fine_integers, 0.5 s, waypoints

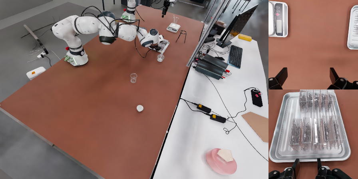R 580 31 27, 1 55 -84, 100 -2 -1, 40. L 484 467 211, 0 -1 -100, 2 -100 1, 89. Camera 860 -1152 860, -22 55 -81, 89 46 7
57994,3148,2661,-19173,-18690,-5653,3971,48431,46709,21134,31353,303,-49,8932

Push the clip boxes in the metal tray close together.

57753,3917,3826,-18955,-18679,-5812,4053,48431,46718,21134,31358,309,-42,8933
